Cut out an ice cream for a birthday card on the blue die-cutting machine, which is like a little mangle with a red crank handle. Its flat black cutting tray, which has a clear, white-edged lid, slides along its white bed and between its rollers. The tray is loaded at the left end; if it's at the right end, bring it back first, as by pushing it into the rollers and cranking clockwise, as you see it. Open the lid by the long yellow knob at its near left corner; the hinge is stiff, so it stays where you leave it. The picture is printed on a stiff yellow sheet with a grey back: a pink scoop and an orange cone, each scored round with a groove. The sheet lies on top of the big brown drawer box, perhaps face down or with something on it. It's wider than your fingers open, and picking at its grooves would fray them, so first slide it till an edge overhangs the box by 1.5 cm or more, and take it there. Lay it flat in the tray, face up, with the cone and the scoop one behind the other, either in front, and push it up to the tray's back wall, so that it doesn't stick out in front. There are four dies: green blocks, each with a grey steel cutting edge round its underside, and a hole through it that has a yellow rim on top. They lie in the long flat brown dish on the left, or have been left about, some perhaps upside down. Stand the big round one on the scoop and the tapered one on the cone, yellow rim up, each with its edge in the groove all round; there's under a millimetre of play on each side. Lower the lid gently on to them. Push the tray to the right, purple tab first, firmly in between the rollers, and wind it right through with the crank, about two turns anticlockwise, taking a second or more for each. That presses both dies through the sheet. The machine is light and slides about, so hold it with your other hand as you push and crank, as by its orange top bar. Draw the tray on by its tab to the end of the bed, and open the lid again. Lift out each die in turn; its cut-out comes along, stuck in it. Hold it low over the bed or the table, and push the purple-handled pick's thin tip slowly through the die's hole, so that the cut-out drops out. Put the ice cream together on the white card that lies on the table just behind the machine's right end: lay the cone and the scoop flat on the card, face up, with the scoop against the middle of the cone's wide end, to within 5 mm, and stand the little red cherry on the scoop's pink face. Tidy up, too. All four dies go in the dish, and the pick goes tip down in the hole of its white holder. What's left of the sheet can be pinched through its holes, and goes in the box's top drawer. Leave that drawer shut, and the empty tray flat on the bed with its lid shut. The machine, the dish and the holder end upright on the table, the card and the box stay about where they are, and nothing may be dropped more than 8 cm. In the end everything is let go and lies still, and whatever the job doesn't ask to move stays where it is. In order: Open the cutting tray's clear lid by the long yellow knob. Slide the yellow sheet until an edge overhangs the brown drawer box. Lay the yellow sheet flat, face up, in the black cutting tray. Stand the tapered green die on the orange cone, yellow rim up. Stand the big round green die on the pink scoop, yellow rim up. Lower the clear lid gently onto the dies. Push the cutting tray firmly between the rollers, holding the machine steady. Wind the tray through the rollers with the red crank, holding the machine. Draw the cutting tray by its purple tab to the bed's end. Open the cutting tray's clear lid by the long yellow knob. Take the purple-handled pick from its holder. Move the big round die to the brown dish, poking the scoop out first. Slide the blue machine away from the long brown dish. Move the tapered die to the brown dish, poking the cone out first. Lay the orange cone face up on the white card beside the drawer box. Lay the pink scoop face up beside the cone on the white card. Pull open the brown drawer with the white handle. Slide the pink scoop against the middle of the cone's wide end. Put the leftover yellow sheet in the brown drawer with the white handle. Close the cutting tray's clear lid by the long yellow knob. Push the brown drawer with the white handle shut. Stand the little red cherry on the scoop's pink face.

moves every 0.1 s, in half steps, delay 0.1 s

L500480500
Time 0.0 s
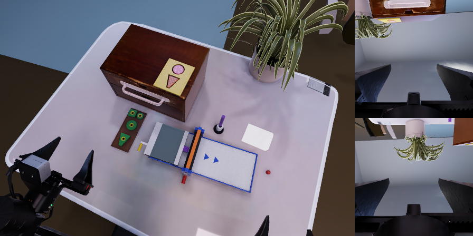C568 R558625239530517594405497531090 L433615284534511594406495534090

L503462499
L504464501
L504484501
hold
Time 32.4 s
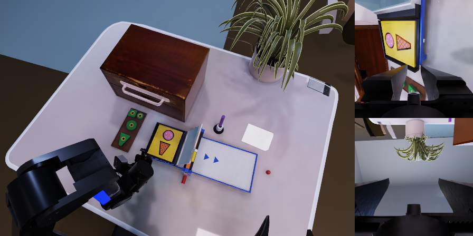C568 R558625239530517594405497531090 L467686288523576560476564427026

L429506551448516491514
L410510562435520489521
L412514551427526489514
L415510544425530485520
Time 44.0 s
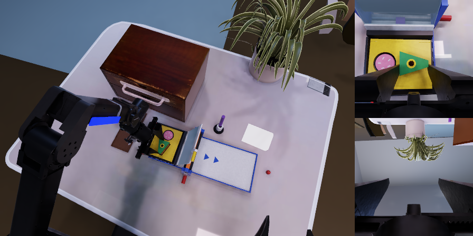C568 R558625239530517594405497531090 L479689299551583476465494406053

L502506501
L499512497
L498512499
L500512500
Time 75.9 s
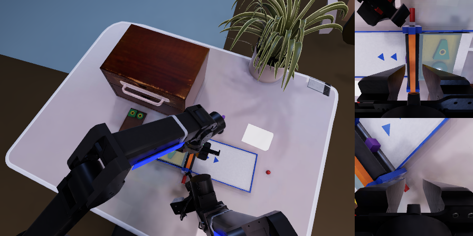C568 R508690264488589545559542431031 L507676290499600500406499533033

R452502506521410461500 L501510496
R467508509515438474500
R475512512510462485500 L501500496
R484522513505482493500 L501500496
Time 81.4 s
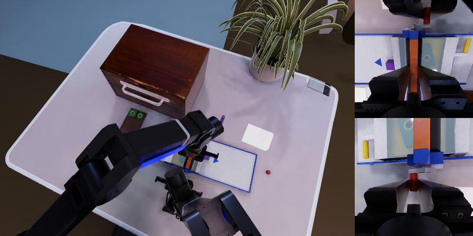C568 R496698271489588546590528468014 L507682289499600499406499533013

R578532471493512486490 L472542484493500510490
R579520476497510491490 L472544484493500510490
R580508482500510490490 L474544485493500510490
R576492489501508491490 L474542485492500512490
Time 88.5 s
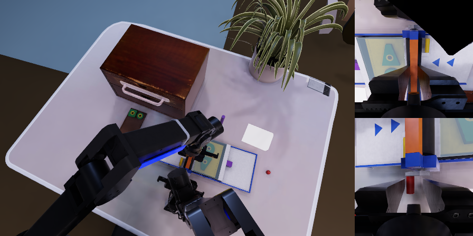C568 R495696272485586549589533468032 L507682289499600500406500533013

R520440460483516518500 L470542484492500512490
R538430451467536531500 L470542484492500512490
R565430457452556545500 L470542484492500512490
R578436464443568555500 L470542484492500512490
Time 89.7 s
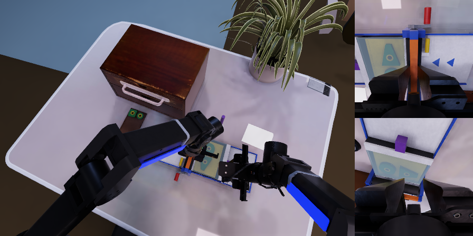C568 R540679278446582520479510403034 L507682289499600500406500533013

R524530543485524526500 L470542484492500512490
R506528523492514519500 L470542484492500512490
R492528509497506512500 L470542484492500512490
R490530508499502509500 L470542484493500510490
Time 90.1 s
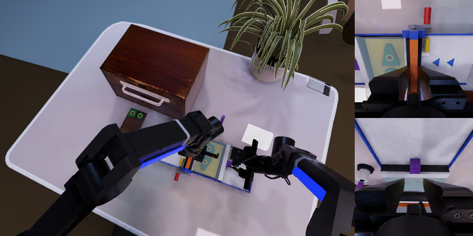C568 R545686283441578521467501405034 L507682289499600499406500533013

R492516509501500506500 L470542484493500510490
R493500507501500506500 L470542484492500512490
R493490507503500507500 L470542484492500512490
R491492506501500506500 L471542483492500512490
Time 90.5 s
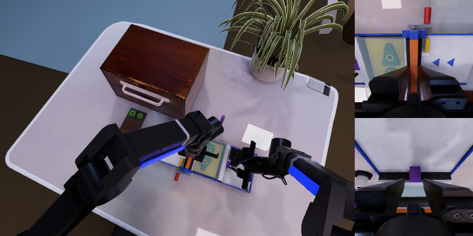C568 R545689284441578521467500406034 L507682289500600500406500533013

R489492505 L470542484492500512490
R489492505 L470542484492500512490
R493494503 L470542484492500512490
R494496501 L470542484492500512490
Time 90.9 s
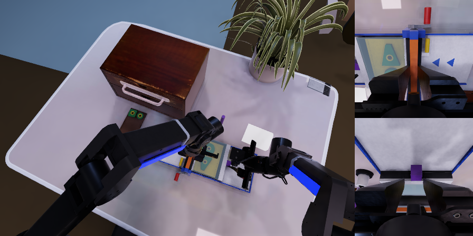C568 R544689284439577522467500406034 L507682289499600500406500533013

R496498499 L470542484492500512490
L470542484492500512490
L470542484492500512490
L470542484493500510490
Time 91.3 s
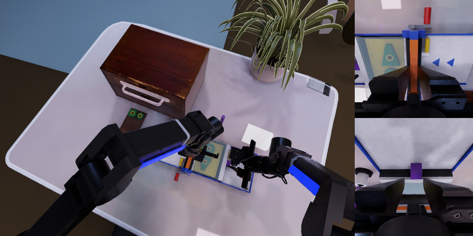C568 R544688284439576521467500406034 L507682289499600499406499533013

L470542484493500510490
L470542484492500512490
L470542484492500512490
L470542484492500512490
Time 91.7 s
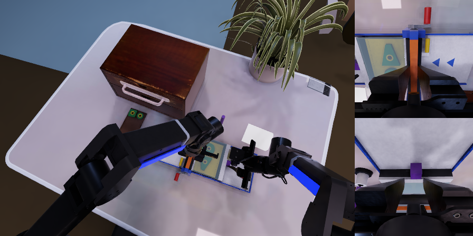C568 R544688284439576521467500406034 L507682289500600500406500533013

R500512500 L470542484492500512490
R500524500 L470542484492500512490
R502526501 L470542484492500512490
R502518504 L470542484492500512490
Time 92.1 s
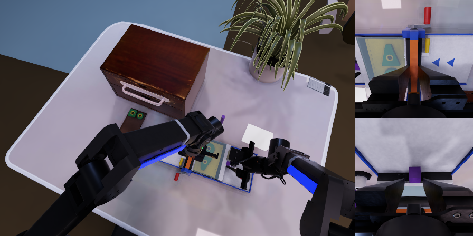C568 R543691284438576521467499406034 L507682289499600500406500533013

R503508507 L470542484492500512490
R504504505 L470542484492500512490
R502502504503500499466 L470542484492500512490
R502502504503500499466 L470542484493500510490
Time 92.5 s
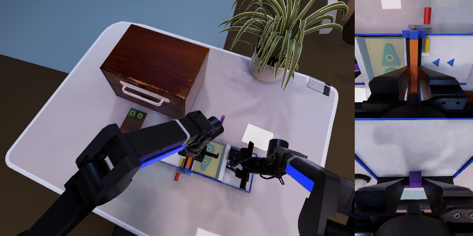C568 R543693284438576521467499406020 L507682289499600500406499533013

R502502504503500499480 L470542484493500510490
R502502504503500499480 L470542484492500512490
R517506500502500497480 L470540484492500512490
R531508497500502493490 L470540484492500512490
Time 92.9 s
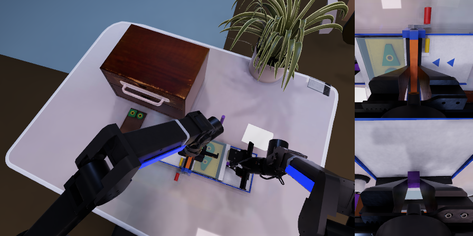C568 R543693284438576521467499406020 L507682289500600500406500533013

R549506488502500494490 L470542484492500512490
R570506480499502494490 L470542484492500512490
R588506473497502493490 L471540483492500512490
R592506471496502492490 L463548480491502513490
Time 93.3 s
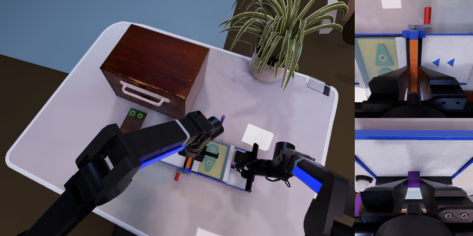C568 R551693281437574522467500405020 L507682290500600500405500532013

R580506472496502492490 L469542481492502512490
R567506476496502492490 L471540483492502512490
R550506481497500493490 L469540481492502512490
R537506484497500493490 L469540481492502512490
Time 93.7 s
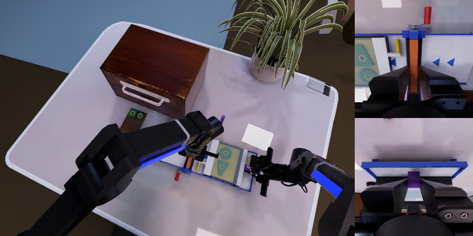C568 R560693278437574522467501406020 L507682290500600500405500532013

R527506489496502495490 L469540481492502512490
R518506491496500495490 L469540481492502512490
R514506493496500495490 L469540481492502512490
R514506493496502495490 L469540481492502512490
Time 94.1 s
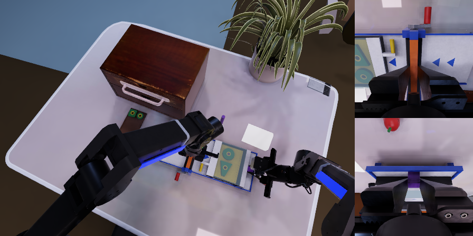C568 R563693278437574522467501406020 L507682290500600500405500532013

R514506493496502495490 L469540481492502512490
R514506493496502495490 L469540481491502513490
R513506495496502495490 L469540481491502513490
R512504493496502495490 L469540481492502512490
R511504495496500495490 L469540481492502512490
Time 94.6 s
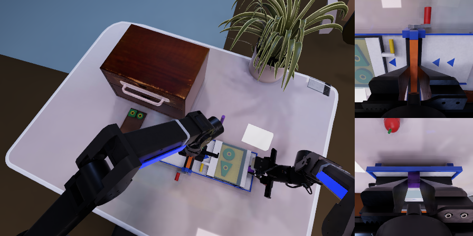C568 R563693278437574522467501406020 L507682290500600500405500532013

R509504497496500495490 L469540481492502512490
R508504496496500495490 L469540481492502512490
R505504496 L469540481492502512490
R505504496 L469540481492502512490
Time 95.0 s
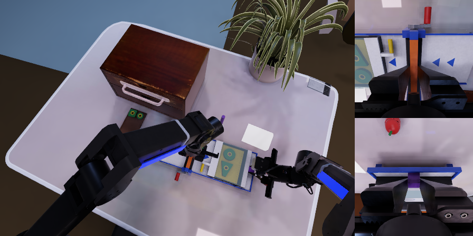C568 R563693277437575522467501406020 L507682290500600500405500532013

R502504497498500496517 L486514493497502505490
R501502498498500499517 L502488504501502498490
R497482501500500500514 L499492502500502500524
R482454505504498508500 L496496499499502502524
R478450507506498509500 L494478501499502502518
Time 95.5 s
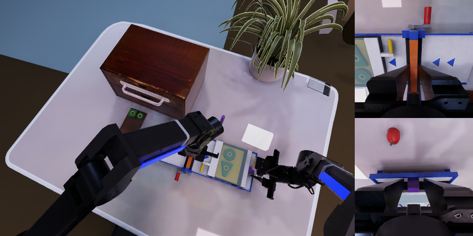C568 R568692276444580520466500406036 L507682290500600500405500532033

R464454507507498514500 L496460502
R446466504491510513500 L495456504
R435468507477520513500 L494460508499502497500
R406470514458544505500 L478470514501522481506
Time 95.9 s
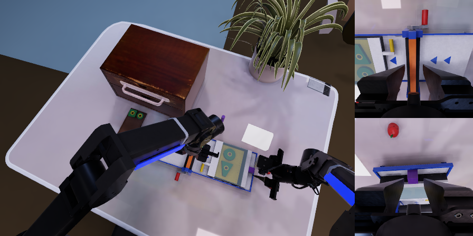C568 R565688276447583518459493409036 L506676290500600500406500533035

R382474509444564501500 L463474519500542464506
R371476512446580494494 L458474537514564444510
R375478509451590491494 L455472549527578431507
R380480510462598489494 L455470549544584431510
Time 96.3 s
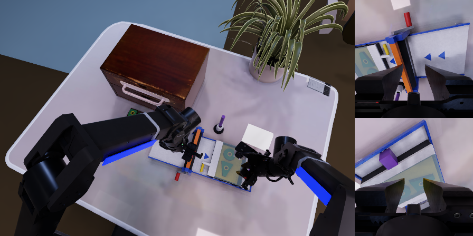C568 R548685276464593507421474444031 L494674293526597499423521561047

R381480508472602488500 L458468547557586435507
R381482508483602493500 L470466540562576445508
R381482508491602496500 L475466534563566453505
R407490505497582501500 L485470526554550464505
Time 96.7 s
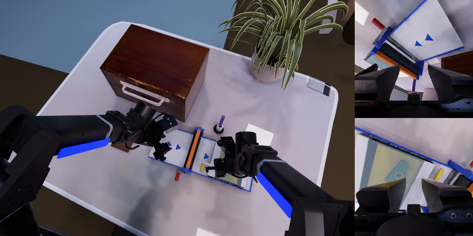C568 R533683277484598511401484499028 L485672299555583508460518590056

R430496503501558506500 L491472520545540473500
R453506502500530510500 L501476513527524482500
R458514501502508511500 L508482506512512489500
R459526496499496512500 L509484501505506493500
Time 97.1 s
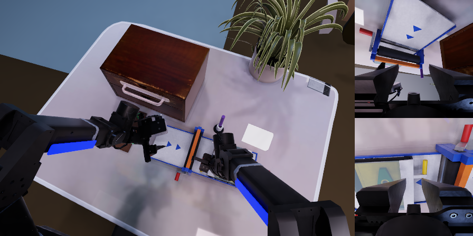C568 R525683279493598516407488534028 L482669303567573513479502598059

R460534495499492512500 L507488500503506495500
R465520495499492512500 L507488497503504495500
R466504496499492512500 L507488497501504496500
R467498495499490512500 L507490500
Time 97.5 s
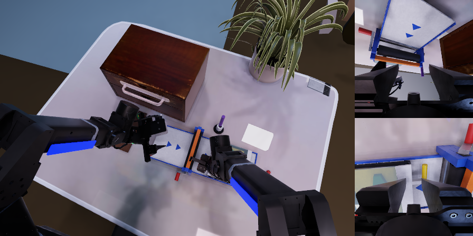C568 R524688279494598517407488536028 L483669303568572513481501598059

R467498495499490512500 L504494501
R467498495499490512500
R467498495498490513500
R475498495499492512500
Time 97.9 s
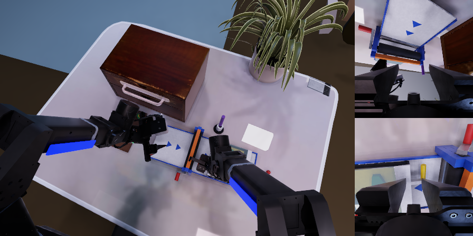C568 R523688279492598517407487535028 L483668303569571513481501598059

R486500495498494506500
R492500497
R495500497
hold
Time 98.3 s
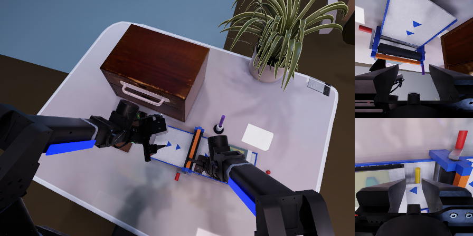C568 R520688278488598516407484532028 L483668303569571512481501598059

hold
hold
R500486500
R503472499
R498466503
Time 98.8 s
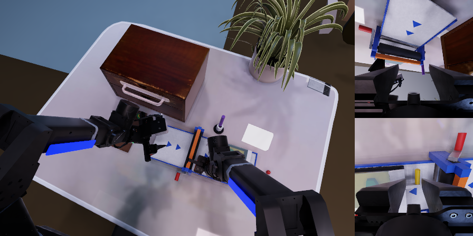C568 R520687278488598515407484532028 L483668303569571512481501598059

R491468506
R491482503
R496490502
R499494504
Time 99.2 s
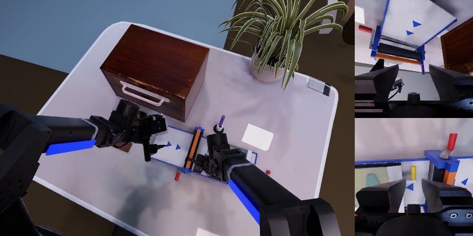C568 R519683278488598515406484531028 L483668303569571512481501598059

R499494504
R498502506
R495510507
R497510505
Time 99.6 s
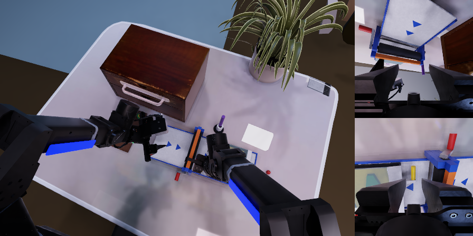C568 R519683278488598515406484531028 L483668303569571512481501598059

R496512502
R497514505
R496518502
R496516502
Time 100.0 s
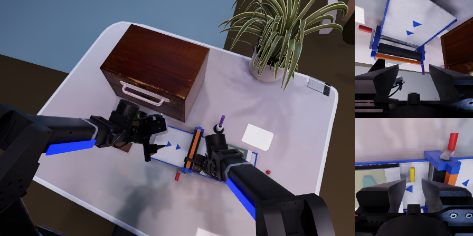C568 R518686278488598515406483531028 L483668303569571512481501598059

R497514505
R498510503
R499506504
R499502504
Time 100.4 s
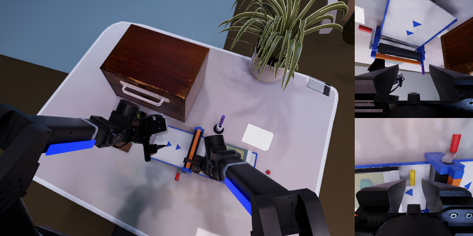C568 R518688278487598515406483531028 L483668303569571512481501598059

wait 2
R498512503
R495524504
R496524502
R498518503
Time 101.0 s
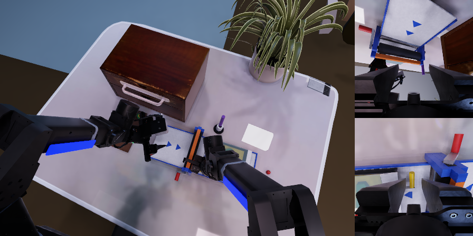C568 R517692278487598515406483531028 L483668303569571512481501598060

R499508504
R499504504
R501502503503502499472
R501500503502500501472
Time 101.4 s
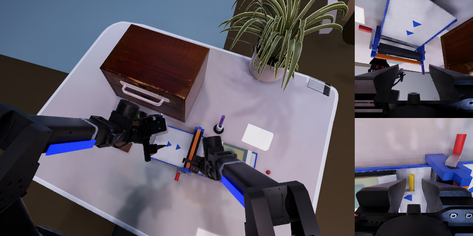C568 R517693279488598515407483531021 L483668303569571512481501598060

R500500500500500500486
R497500501501500503491
R497492501502500501491
R497482501500500500491
R500460500
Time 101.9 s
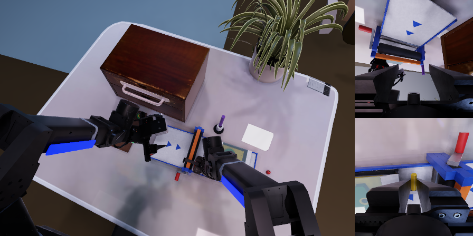C568 R517692279489598516407484532010 L483668303569571512481501598060

R502442497499500497491
R513424495498500496491
R523416491497500493491
R536410486497500493491
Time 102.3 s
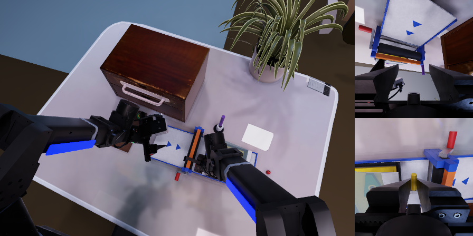C568 R519682279490598515406485532010 L483668303569571512481501598060

R548412482497500493491
R561418478497500493491
R570424475497498491491
R580434472497498491491
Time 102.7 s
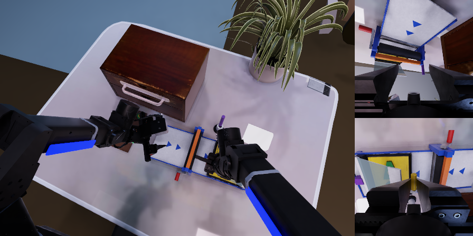C568 R528664275492599514406488532010 L483668303569571512481501598060

R586442469495500489491
R595454468496500488491
R601464465496500488491
R606476466496500488491
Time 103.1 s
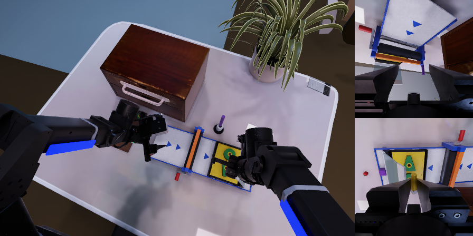C568 R540655271494599513406490532010 L483668303569571512481501598060

R607488464496500485491
R597502467496500485491
R592512471496500485491
R572516476496500485491
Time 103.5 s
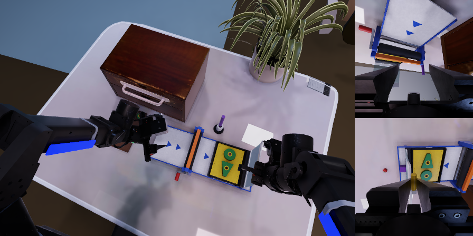C568 R558651265497599513405493532010 L483668303569571512481501598060

R556518482496500488491
R530516491498500492491
R510514500
R499512502
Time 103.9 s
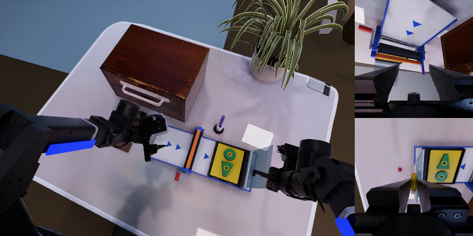C568 R566653263504599511405500532010 L483668303569571512481501598060

R496510502
R496510502
R496510502
R495510504
R495510504
R495510504
R495510504
R495510504501500503517
R495510504501500503517
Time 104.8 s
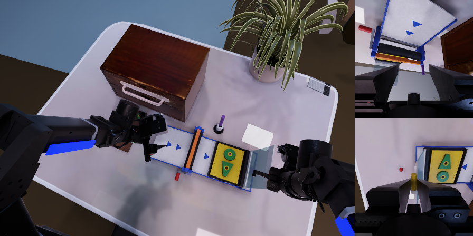C568 R566653263504599511405500532011 L483668303569571512481501598060

R494488501501500503513
R502458497
R499450504
R498456511501498498500
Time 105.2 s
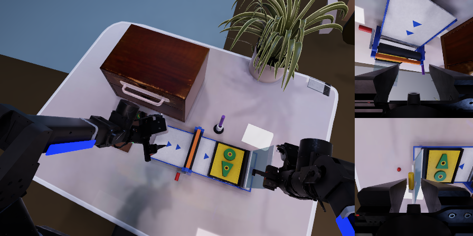C568 R565651263502599511405498532026 L483668303569571512481501598060

R487464530503492499500
R478464550506486499500
R477470555507486497500
R476480554506484499505
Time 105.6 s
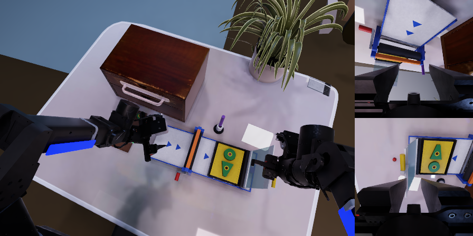C568 R562644271502599515404498526026 L483668303569571512481501598060

R477488559507484497505
R472490566508482498500
R481492545507486497500
R485500548507488497500
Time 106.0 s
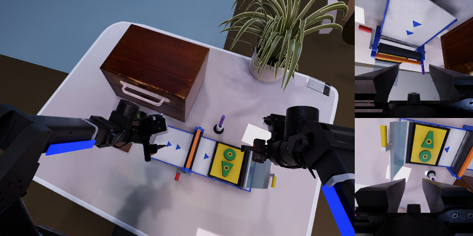C568 R556643283500598520401497515030 L483668303569571512481501598060

R479510559507486497500
R474514570509482497500
R482508548507486497500
R485508550507488497500
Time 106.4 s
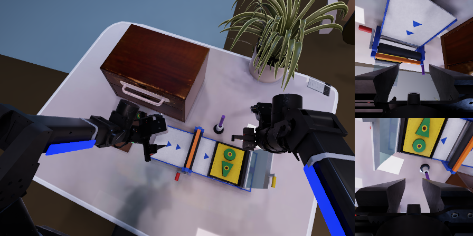C568 R551646294498597524400497506030 L483668303569571512481501598060

R481512560507486497500
R473518569509482497500
R480512547507486497500
R486516546508488498500
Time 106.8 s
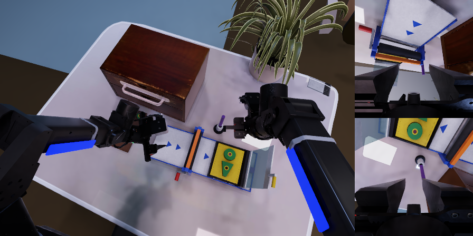C568 R547650304497596528400497497030 L483668303569571512481501598060

R484524555508486498500
R476534564508484498500
R480524544506488499500
R485526540507490497500
